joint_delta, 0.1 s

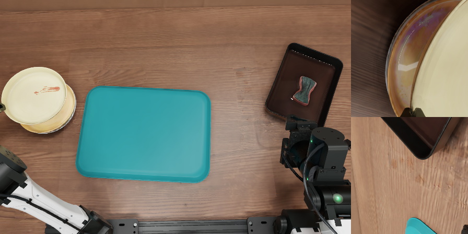R joints 0 36 31 -37 -3 89, 244 -246 170, 76 2 -65, -65 -2 -76, 69. L joints 48 123 109 -72 21 19, 337 533 122, 34 -20 -92, 41 -85 33, 2. Camera 27 41 900, 33 0 -94, -2 -100 -1

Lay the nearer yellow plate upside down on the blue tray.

R500500500500500500501 L477410405581509551498
